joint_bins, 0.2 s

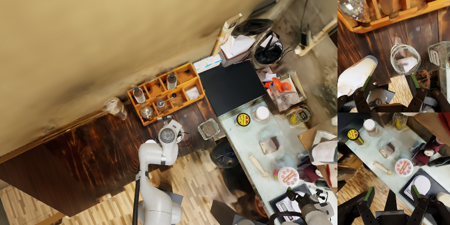R joints -4 -63 -8 -161 -4 125 -5, 344 -368 275, 47 -1 -88, -1 -100 0, 86. L joints 12 -29 -1 -141 -1 118 -17, 411 384 212, 9 2 -100, 51 -86 3, 86. Camera 282 342 1552, 20 6 -98, 31 -95 0

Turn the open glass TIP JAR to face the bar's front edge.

128 128 128 128 128 128 128 255 134 148 121 138 127 124 112 255
